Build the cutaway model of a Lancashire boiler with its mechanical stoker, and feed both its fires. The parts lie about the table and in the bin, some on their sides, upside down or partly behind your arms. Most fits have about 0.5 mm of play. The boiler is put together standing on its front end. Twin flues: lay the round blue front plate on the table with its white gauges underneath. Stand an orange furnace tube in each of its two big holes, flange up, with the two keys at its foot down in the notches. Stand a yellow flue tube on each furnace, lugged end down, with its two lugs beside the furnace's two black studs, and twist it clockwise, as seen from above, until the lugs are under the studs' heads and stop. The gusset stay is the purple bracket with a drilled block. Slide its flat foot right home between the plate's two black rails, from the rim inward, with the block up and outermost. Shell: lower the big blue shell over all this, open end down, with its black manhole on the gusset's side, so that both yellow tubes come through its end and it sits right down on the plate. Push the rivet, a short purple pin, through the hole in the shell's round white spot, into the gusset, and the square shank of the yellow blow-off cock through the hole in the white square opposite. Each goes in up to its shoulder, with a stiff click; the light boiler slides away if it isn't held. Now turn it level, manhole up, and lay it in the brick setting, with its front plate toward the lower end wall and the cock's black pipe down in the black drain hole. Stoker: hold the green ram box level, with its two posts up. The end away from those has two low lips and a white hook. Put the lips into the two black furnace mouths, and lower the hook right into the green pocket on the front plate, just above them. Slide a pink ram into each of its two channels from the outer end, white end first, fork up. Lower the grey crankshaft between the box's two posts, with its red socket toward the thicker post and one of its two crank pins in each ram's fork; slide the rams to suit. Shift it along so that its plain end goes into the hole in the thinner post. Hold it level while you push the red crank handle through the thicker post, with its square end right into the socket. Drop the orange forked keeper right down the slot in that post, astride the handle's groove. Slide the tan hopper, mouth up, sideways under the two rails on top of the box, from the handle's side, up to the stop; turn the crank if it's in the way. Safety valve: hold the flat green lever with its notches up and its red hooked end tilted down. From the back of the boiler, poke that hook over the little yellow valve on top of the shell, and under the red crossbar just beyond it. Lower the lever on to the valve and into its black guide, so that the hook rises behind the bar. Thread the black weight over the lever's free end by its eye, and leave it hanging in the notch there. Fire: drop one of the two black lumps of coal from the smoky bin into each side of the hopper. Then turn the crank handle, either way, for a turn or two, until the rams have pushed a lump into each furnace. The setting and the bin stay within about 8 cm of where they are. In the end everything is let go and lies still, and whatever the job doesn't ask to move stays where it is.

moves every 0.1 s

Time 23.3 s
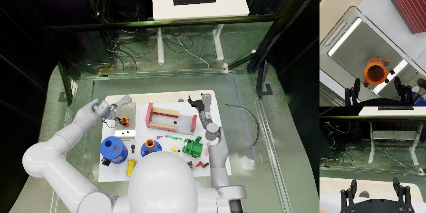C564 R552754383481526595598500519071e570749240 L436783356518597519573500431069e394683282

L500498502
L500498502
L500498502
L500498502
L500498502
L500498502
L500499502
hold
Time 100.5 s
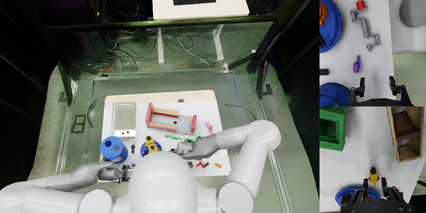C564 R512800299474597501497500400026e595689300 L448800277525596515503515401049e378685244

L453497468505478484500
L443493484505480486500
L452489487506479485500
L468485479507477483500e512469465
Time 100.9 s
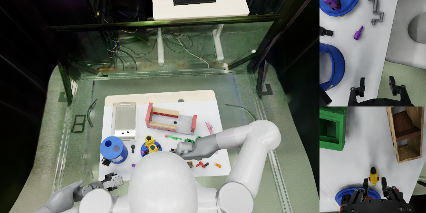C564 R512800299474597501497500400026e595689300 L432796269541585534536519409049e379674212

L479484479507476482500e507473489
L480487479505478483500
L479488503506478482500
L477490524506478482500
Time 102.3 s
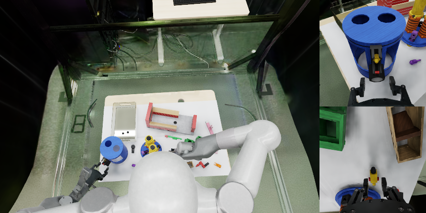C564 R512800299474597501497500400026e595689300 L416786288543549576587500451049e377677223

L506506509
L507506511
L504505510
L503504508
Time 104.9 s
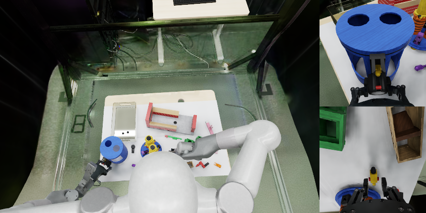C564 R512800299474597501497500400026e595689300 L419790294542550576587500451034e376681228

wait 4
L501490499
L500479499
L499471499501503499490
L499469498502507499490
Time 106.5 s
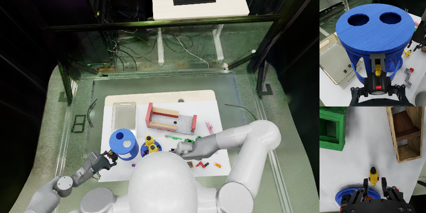C564 R512800299474597501497500400026e595689300 L439753296563551559569499428034e384662206

L527450508502517499490
L524449504502521500490
L528459510502520501490
L537468514502519500490
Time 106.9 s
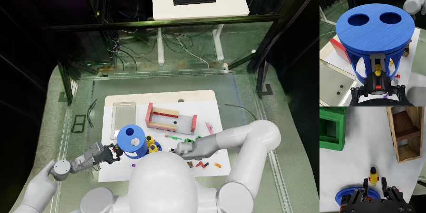C564 R512800299474597501497500400026e595689300 L450736299576551540547499412034e383663206

L544488518502513499490
L544504523502506499490
L532514514
L518517505
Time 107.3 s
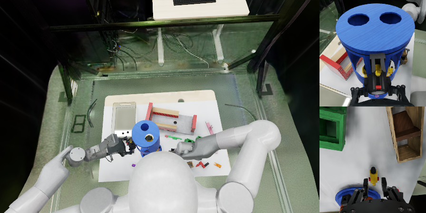C564 R512800299474597501497500400026e595689300 L464738306580550535540500408034e378672219

L505512501
L502504499
hold
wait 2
L500512500
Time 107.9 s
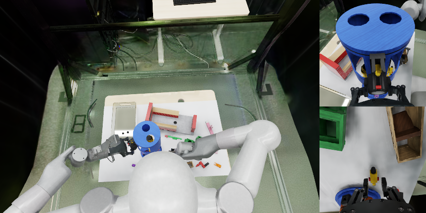C564 R512800299474597501497500400026e595689300 L464741306580550534540500408034e377674222

L500525500
L500533499
L501533499
L501533499
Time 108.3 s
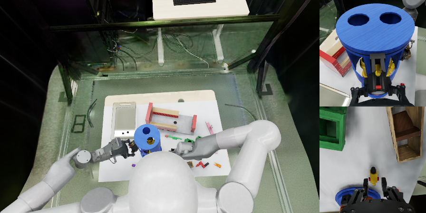C564 R512800299474597501497500400026e595689300 L464753306580550535540500408034e376678227

L501532499
L501530499
L501525499
L501520499
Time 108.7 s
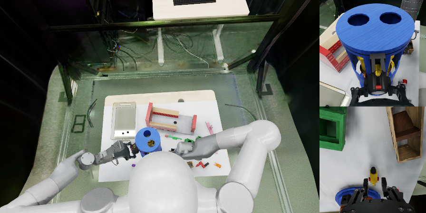C564 R512800299474597501497500400026e595689300 L464764306580550534540500408034e376683232

L501511500
L501509500
L501509500
L501510499
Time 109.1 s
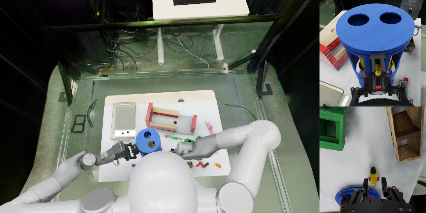C564 R512800299474597501497500400026e595689300 L464768306580550534540500408034e376685234

L501508499
L501508500
L501508500
L501507500
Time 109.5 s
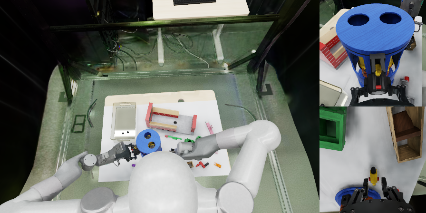C564 R512800299474597501497500400026e595689300 L464772306580550534540500408034e376687235

L500505500
L500503500
hold
hold
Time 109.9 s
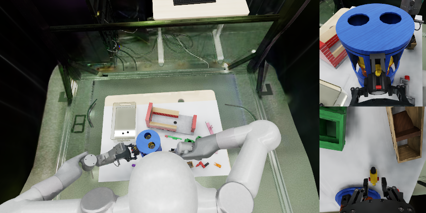C564 R512800299474597501497500400026e595689300 L464773306580550534540500408034e376688236

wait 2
L501505500
L501510500
L501513499
L500513499
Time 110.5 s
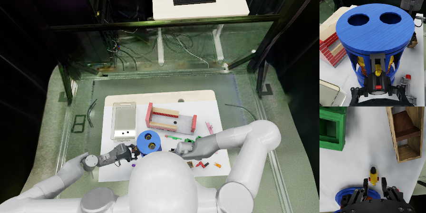C564 R512800299474597501497500400026e595689300 L465776306580549534540500408034e377689238

L500512500
L500511500
L501509500
L500508499
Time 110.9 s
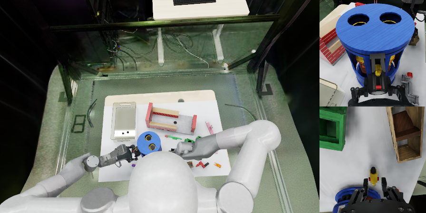C564 R512800299474597501497500400026e595689300 L465781306580550534540500408034e377692240

L500507500
L500507500
L500506500
L500503500
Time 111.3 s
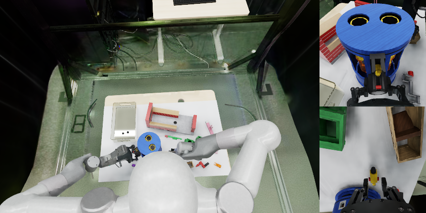C564 R512800299474597501497500400026e595689300 L464783306580550534540500408034e377693241

L500501500
hold
hold
L500503500
L500506500
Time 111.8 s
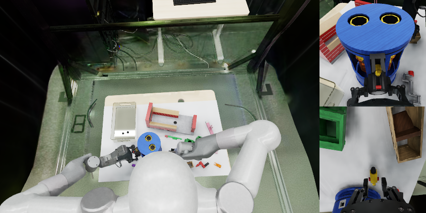C564 R512800299474597501497500400026e595689300 L464784306580549534540500408034e378694241

L500507499
L501507499
L500507500
L500506500
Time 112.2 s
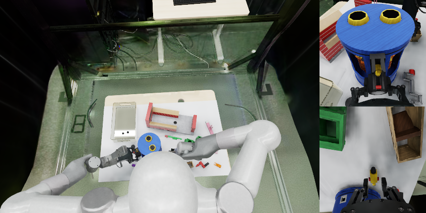C564 R512800299474597501497500400026e595689300 L465786306580549534540500408034e378695242

L500503500
hold
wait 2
L500501499500500501514
L500501499500500501509
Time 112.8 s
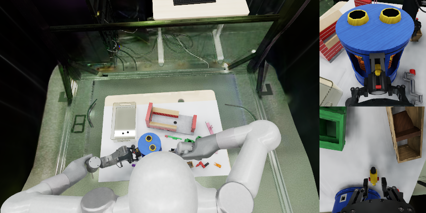C564 R512800299474597501497500400026e595689300 L465787306580549534540500408038e378696242

L499501499500500500508
hold
hold
hold
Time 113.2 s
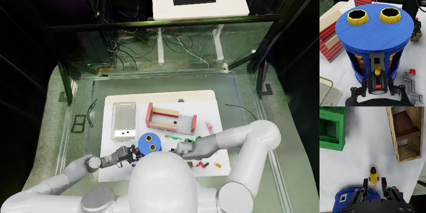C564 R512800299474597501497500400026e595689300 L465787306580549535540500408043e378695242

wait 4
R500497500498506501500 L493495497
R500494500497512502500 L485491494
R500491500494520504500 L478492494500502500500
R500489499492525505500 L476495495500504500500
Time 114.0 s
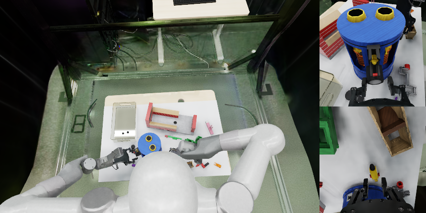C564 R512797300471596501476494403026e599691296 L459785302581549532537499407043e377693240

R501491500490528505500 L469510500500512501500
R500493499489529506500 L464523502501519501500
R500497500488529505500 L464526492502521501500
R501500499488528505500 L466523475501523501500
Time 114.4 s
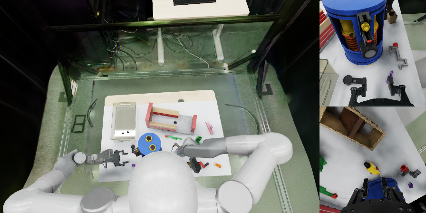C564 R512795300464593499440476424026e606694289 L446792297587549508510499400043e380698246

R501501501488528505500 L487526476500525501500
R502501500487528505500 L508528487500525501500
R502501501488528505500 L520522499501520499500
R502501501488528505500e511510482 L516517505501514500500
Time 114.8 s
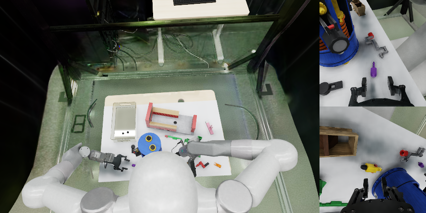C564 R512795300456590499418460459026e611697284 L447802291585549481479499402043e385708256

R502501500486528505500e510510482 L509509506501507500500
R501501499485528505500 L503502504
R502501500485527504500 L499500502
R502501500485526504500
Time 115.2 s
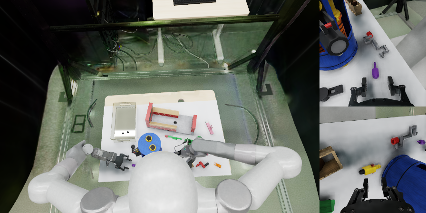C564 R513794300449586498414450504026e614699278 L449804292584549478475500403043e388710259

R503502500485526504500
R503502500484526504500
R502501500483526505500
R502501501483525505500
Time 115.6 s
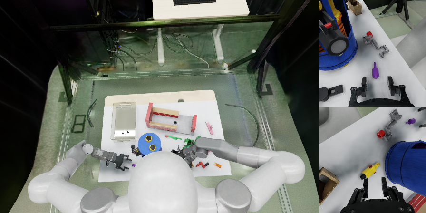C564 R513795300443582498427451547026e617701274 L449804292584549478474500403043e388710259

R502501500482525505500
R502501501482525505500
R502501501482525505500
R502502500482525504500
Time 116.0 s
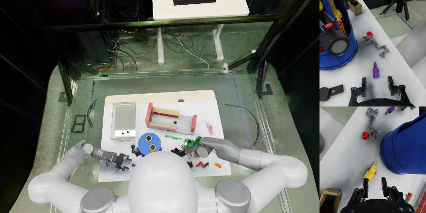C564 R514795300436577498454464581026e618702270 L449804292584549478474500403043e388710260

R502505500482524504500e503508486
R502507500482524505500e502509486 Le500496505
R503512499481523505500 Le500496505
R503517499480521505500
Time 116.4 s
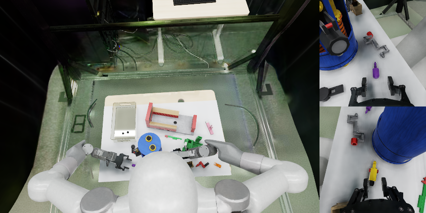C564 R514798300431572500487487598026e619705266 L449804292584549478475500403043e388709261

R502516500484517504500
R500513500488513503500
R499507499494506501500
R500503500
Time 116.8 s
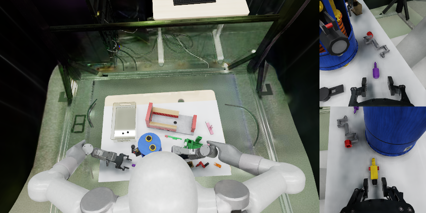C564 R515802300429570501502501600026e618707265 L449804292584549478475500403043e388709261

hold
hold
R492506500 L504502499500500500484
R487512500 L507504499500501500484
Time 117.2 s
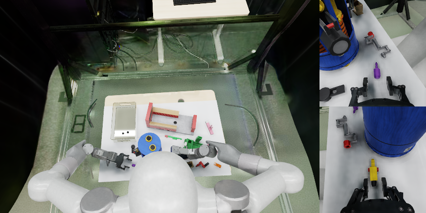C564 R513803301429570501502500600026e617709266 L450804293584549478475500403034e388709261

R488511499 L507504497499501500489
R491510498 L507505496
R492510498 L507506495
R492509498 L508505494
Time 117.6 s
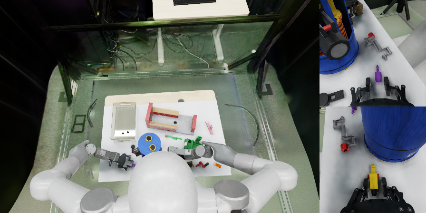C564 R510807301429570501502500600026e614712268 L452805292584549478474500403028e389710262

R494507498 L505504495
R497503499 L505504496
R500502498 L506505496
R500501498 L506505495
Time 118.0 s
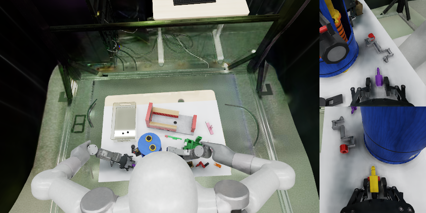C564 R508808301429570501502501600026e613713268 L455807292584549478474500403028e390711262

R500501498 L506505495
R500501498 L505503496
R500501498 L502502496
R500501498 L500502497
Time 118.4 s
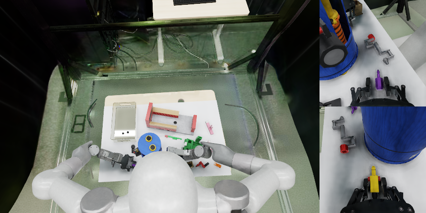C564 R508808301429570501502501600026e613713268 L456807292584549478474500403028e390712262

L500502497
L500501497
L500501497
L500501497
L500501497
L500501497
L499501497
L499501497
L499501497
L499501497
L499501497
R500500500500500500474 L500501497500500500473
R500500500500500500474 L500501498500500500473
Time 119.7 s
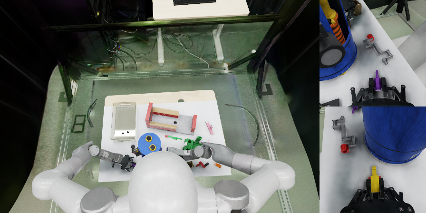C564 R508808300429570501502501600016e613713268 L456808291584549478474500403016e390712262

R500500500500500500484 L500501499500500500484
R500500500500500500485 L500501500500500500487
R500500500500500500485 L500500500500500500487
R500500500500500500485 L500500500500500500487
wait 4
R500490500 L500491500
R500480500 L500481499
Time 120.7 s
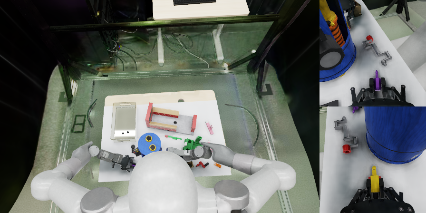C564 R508806299429571500501501600015e614712268 L456806290584549478474499403014e389710261

R505474500500498501490 L499476504500496500490
R511474498500496501490 L499477508500491500490
R520487509501489500490 L500484513501482500490
R525500520501482500490 L500491516501476500490
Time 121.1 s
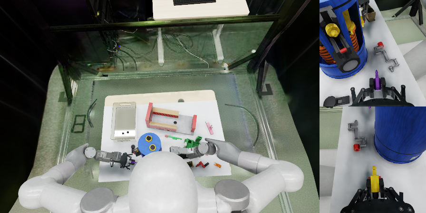C564 R514799299429570490488502599015e616708269 L456799295587550494493500400014e383704254

R511510544502479500490 L499495514499473500490
R492513558501478500490 L499495514499471500490
R482503560502485500490 L500495512500474500490
R484495556502492500490e460512533 L501495509500478499490
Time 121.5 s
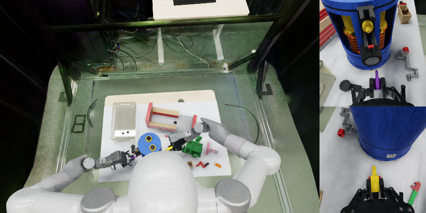C564 R512803318434570473463502593015e602713283 L456797301582550528532501405014e380699246

R484494532501496501490e475508517 L508497508499487499490
R481496513 L513499506499494500490
R489498501 L511498505
R496498501 L505498501
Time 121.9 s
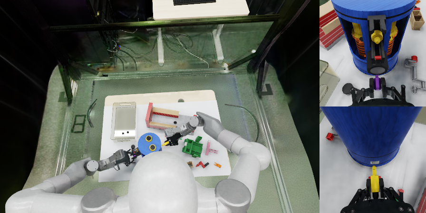C564 R507802323434570471461501592015e596715287 L459796304579550535540500408014e379699244

R499499501
R499499502
R499499502
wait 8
R498499498 L503500502
R495499497 L505500503
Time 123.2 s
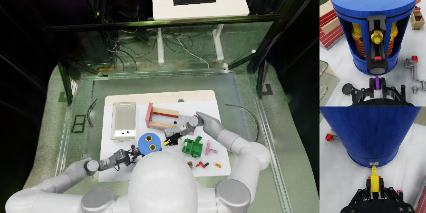C564 R506801323434570472461501592015e596715288 L460796304579550535540500408014e379699245

R496500497 L504499503
R496501497 L504499503
R495501496 L506499504
R493501495 L508499504
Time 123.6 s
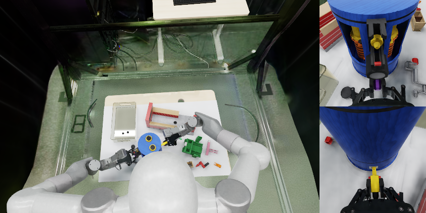C564 R505801323434570472462501592015e595715288 L462796304579550535540500408014e380700245

R493501495 L507498505
R495501495 L504499503
R497501496 L502499502
R499501497
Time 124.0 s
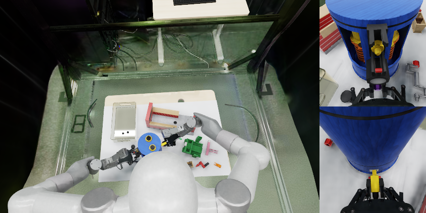C564 R503801322434570472462501592015e595716288 L463796305579550535540500408015e380701246

R499501498
R499501498
R499501498
R500501498
R500501498
R500500498
R500500498
R500501498
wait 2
R498500498 L502500501
R496500497 L504500502500501499490
R494500496 L506500503
R493500496 L506500503
R493500497 L506500503
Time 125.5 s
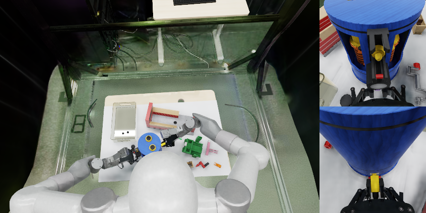C564 R501801321434570472462501592015e595716288 L465796306580549534539500408015e380701247

R493500496 L505500503
R496500497 L503499502
R497500497 L503499502
R497500497 L503499502
R497500497 L503499502
R497500497 L503499501
R497500497 L503499501
R497500497 L503499501
R497500497 L503499501
R497500497 L503499501
R497500497 L503499501
R497500497 L503499501
R497500497 L503499501
R497500497 L503499501
R498500499500500500514 L502499501500500500514
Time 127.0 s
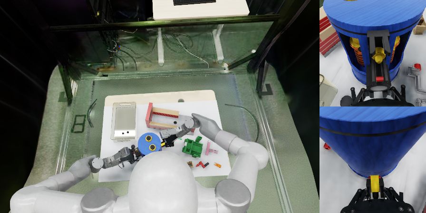C564 R501802321435570472462501592016e594716288 L465796306580549534539500408015e381702247

R499500500500500500511 L501500501500500500512
R500500499500500500509 L501499501500500500510
L499500500
hold
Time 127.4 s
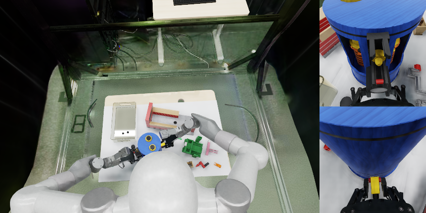C564 R500801321434570472462501592025e594716288 L466796307580549534539500408025e381701247

hold
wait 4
R507492503 L493496497500500500525
R514484506 L487492495500500500525
R519479510 L481489493500500500517
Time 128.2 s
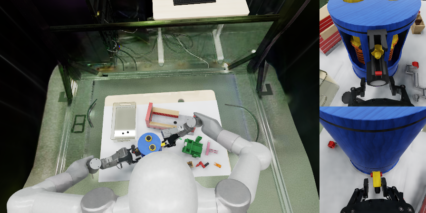C564 R504798322435570472462502592025e597714288 L462794305580549534539500408048e379699245

R518478511 L480487493
R511486508 L484482495
R503494504 L490476497
R499498501 L498475500
